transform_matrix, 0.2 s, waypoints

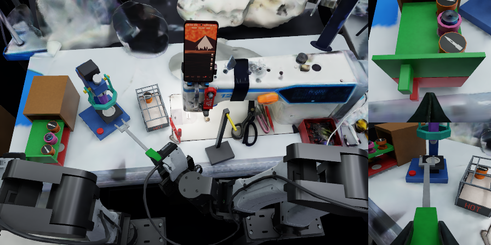R 173 114 117, 73 64 -26, 66 -75 0, 21. L 166 452 100, 80 -3 -60, -7 -100 -3, 0. Camera -105 65 826, 47 -4 -88, -8 -100 0
right matrix: 0.197 0.657 0.728 0.173 0.166 -0.754 0.636 0.114 0.966 -0.005 -0.257 0.117; gripper: 0.021
left matrix: 0.600 -0.068 0.797 0.166 -0.067 -0.997 -0.034 0.452 0.797 -0.033 -0.603 0.100; gripper: 0.000

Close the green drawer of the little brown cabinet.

right matrix: 0.212 0.630 0.747 0.174 0.173 -0.777 0.606 0.111 0.962 0.001 -0.274 0.110; gripper: 0.000
left matrix: 0.575 -0.066 0.815 0.169 -0.040 -0.998 -0.053 0.447 0.817 -0.002 -0.577 0.098
